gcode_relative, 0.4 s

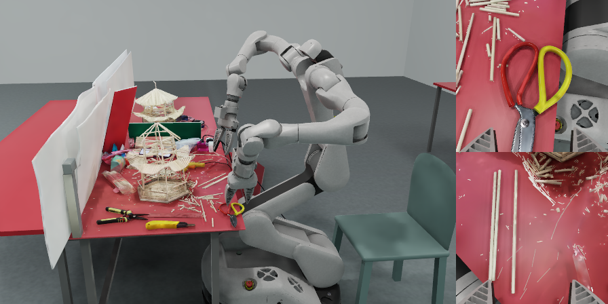R 373 -162 117, 26 26 -93, 71 -71 0, 65. L 355 336 92, 6 -46 -89, -99 -14 0, 64. Camera 539 1788 822, -10 -93 -34, -99 10 0

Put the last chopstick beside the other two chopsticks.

T1 G91 G1 X-0.2 Y0.8 Z-0.3 A0.0 B0.0 C0.0 S65.6
T2 G91 G1 X0.0 Y0.0 Z0.0 A0.0 B0.0 C0.0 S65.9
